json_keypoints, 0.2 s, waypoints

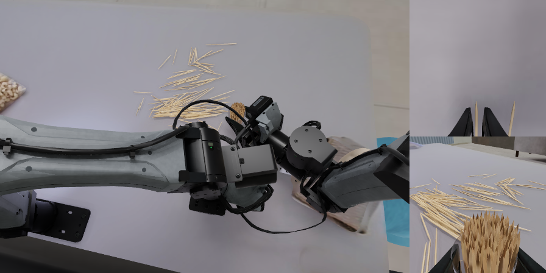R 294 16 38, 56 82 -14, 82 -57 0, 38. L 122 37 13, 0 -1 -100, -100 -1 0, 11. Camera 47 -9 550, 34 16 -93, 19 -98 -10
{"right": {"points": [227.0, -82.3, 55.3, 270.3, 32.1, 38.4, 318.4, -1.0, 38.4]}, "left": {"points": [121.9, 38.2, 133.1, 106.5, 36.3, 13.1, 137.5, 36.7, 13.1]}}

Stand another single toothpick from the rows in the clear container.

{"right": {"points": [226.0, -83.2, 55.6, 272.4, 28.8, 36.6, 314.4, -0.2, 36.6]}, "left": {"points": [119.0, 37.7, 124.1, 108.9, 39.2, 4.1, 128.9, 39.3, 4.1]}}
